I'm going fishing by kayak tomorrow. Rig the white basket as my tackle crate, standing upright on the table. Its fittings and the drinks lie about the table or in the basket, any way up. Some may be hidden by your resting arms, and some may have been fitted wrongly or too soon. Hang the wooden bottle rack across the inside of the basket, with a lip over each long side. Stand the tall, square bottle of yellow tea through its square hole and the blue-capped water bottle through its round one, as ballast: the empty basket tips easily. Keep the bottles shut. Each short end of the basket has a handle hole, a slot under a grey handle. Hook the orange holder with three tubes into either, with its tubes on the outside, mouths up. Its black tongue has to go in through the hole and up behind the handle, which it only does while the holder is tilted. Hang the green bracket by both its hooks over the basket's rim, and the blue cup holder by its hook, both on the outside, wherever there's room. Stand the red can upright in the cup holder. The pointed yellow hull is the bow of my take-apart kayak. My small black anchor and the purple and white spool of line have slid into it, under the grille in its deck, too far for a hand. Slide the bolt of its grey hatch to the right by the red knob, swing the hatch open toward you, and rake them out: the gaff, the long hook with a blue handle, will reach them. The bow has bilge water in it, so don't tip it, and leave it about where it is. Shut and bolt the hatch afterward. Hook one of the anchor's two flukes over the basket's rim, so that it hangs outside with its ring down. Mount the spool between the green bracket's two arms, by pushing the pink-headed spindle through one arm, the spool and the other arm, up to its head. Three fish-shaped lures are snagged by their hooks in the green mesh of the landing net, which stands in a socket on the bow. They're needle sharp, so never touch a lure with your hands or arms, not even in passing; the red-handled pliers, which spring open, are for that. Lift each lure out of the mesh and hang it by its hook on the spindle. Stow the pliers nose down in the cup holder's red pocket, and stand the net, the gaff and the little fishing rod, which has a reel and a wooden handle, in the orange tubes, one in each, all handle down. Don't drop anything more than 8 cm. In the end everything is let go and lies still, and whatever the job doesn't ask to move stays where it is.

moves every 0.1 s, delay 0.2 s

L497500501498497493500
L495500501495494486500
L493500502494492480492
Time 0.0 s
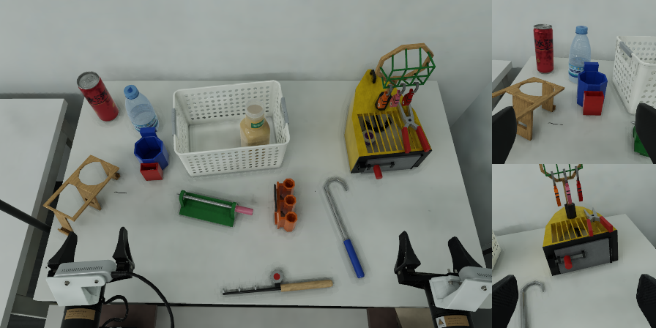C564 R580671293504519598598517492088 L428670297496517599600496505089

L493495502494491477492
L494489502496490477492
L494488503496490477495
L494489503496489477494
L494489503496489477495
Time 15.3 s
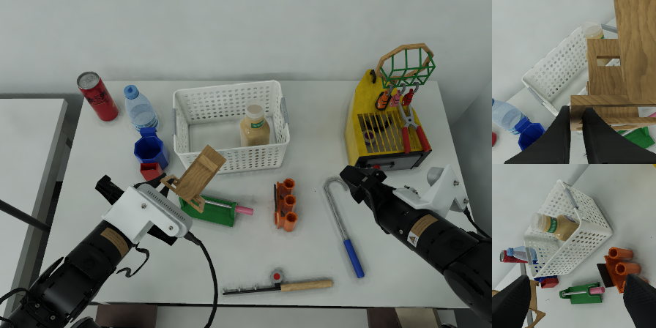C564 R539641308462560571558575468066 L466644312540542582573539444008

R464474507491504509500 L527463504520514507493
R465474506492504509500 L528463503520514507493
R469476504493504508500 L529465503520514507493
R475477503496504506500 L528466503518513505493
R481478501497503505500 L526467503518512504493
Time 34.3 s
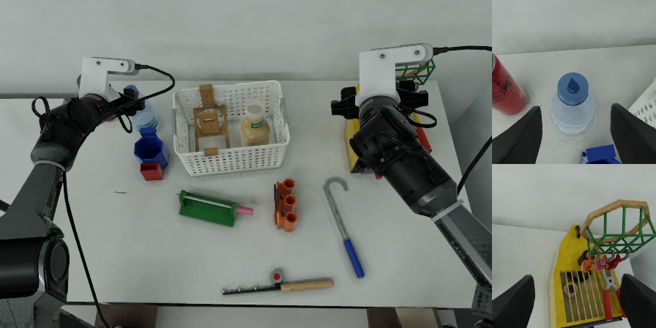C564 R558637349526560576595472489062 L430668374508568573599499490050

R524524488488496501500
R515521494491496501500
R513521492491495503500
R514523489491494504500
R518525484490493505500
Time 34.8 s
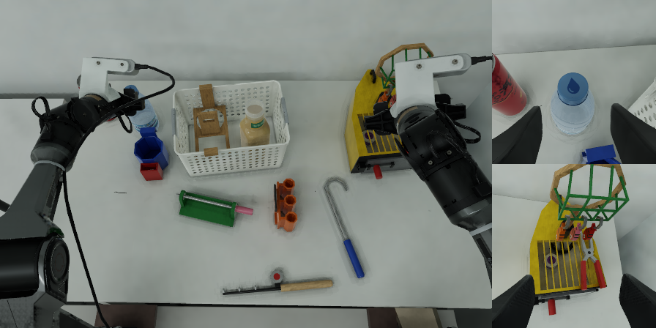C564 R569640341526569568595471493062 L430668374508568573600499490050

R509522492492494504500
R506522490493493506500
R506523486493492508500
R508524483493492509500
R505524480495491511500
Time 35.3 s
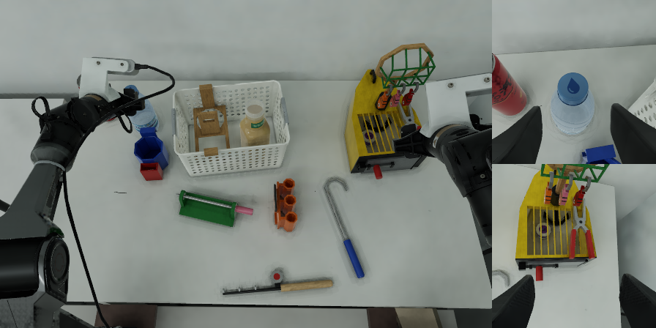C564 R578643331521577561596473500062 L430668374508568573600499490050

R502523479497490513500
R497520488498491512500
R493517491502491514500
R491515493505491515500
R490513498505493514500
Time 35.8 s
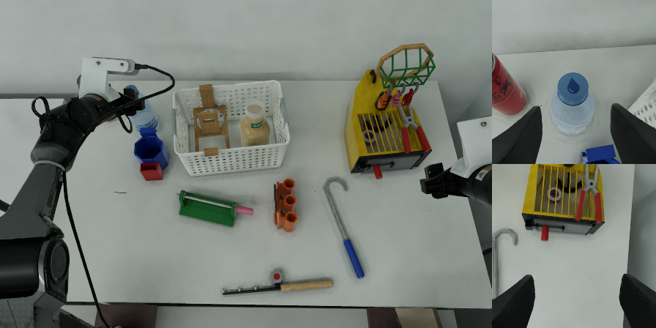C564 R584647315508582557598482512062 L430668374508568573600499490050

R488508503508494514500
R489506505511495514500
R490505507512496514500
R491502510514497514500
R492500514515499514500
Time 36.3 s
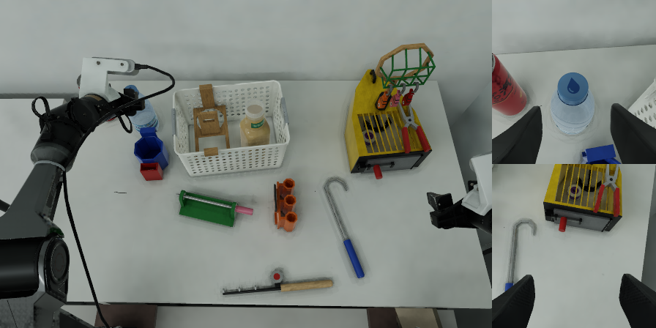C564 R582649305494577564597489523062 L430668374508568573600499490050

R494498516515501514500
R496497518513502514500
R500499518511504515500
R503501518510507517500
R504502518509507517500
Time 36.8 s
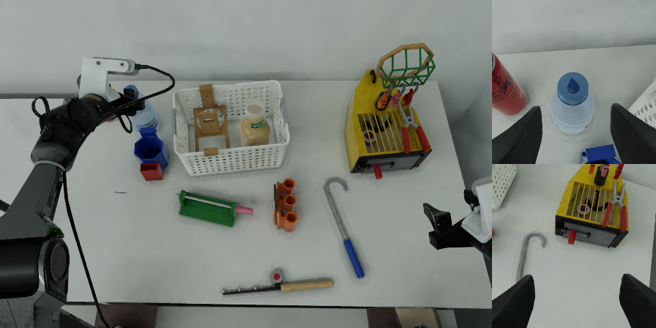C564 R580649302489566574596488525062 L430668374508568573600499490050

R504500520508506516500
R504498521506505515500
R503497521505504514500
R504498522504504514500
R504498522504504514500
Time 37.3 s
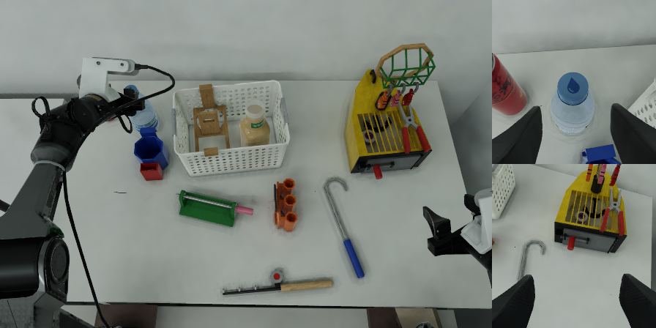C564 R580649300489562578597489522062 L430668374508568573600499490050

R504498522504505514500
R504497520504505513500
R503496517504504511500
R499496512503502508500
R498495507503501506500
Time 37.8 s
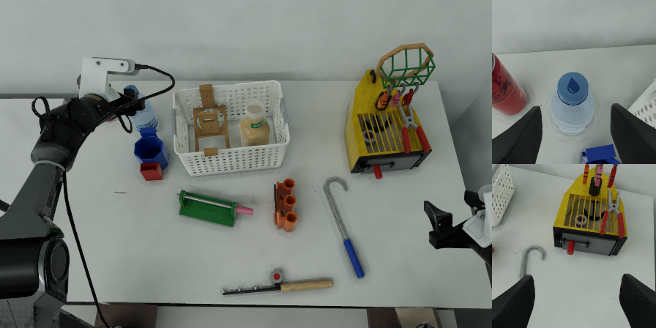C564 R581650303488560579598494520062 L430668374508568573600499490050

R497496503502500504500
R497498501
R498500500
R498501499
R498501499
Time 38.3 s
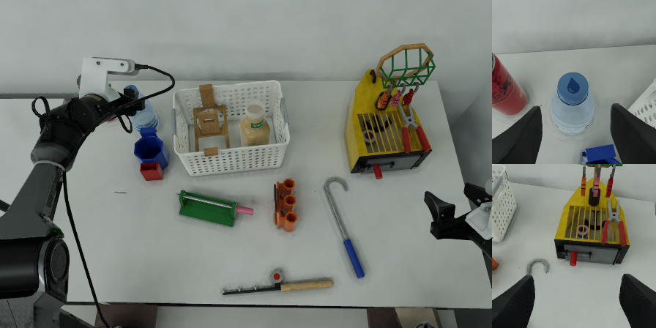C564 R581649306485557581598500517062 L430668374508568573600499490050

R499501499
hold
hold
hold
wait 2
L500507508
